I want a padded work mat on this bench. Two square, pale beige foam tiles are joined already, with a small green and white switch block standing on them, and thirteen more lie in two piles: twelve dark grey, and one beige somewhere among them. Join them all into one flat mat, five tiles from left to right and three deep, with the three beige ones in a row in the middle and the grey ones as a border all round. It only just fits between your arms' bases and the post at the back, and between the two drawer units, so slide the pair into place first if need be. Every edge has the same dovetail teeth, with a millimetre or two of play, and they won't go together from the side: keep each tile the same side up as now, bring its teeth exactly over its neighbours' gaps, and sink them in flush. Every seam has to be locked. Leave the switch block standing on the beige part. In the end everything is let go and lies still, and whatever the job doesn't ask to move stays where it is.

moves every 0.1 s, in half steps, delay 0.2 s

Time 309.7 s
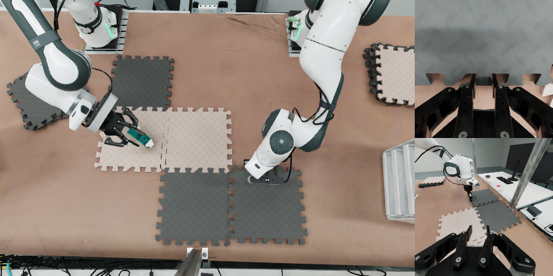C571 R442702319573559467458500409042e362598431 L550758307497600500400497502026e596632400

L499498496
L497498493
L496496489
L495496487
L493494483
L491494482
L494496485
L496500489
L497504493
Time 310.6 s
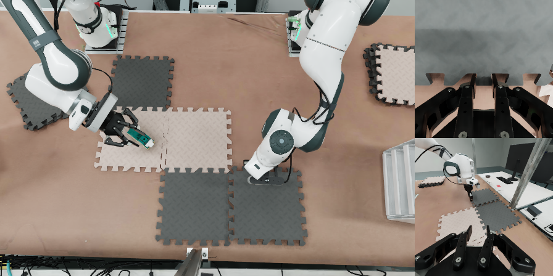C571 R442702319573559467458500409042e362598431 L549757306497600499400497502026e596632400

L497504493
L497504493504500499514
L497506493504500499509
L496508491502500499509
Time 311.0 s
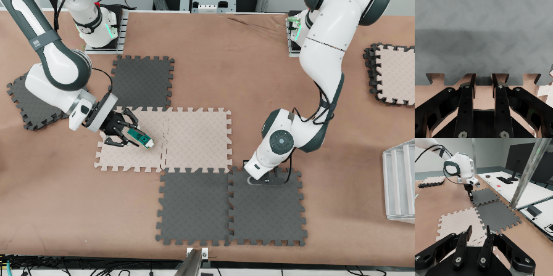C571 R442702319573559467458500409042e362598431 L549757306497600500400497502026e596632400

L497510493
L499512496
L499508498
L500504500
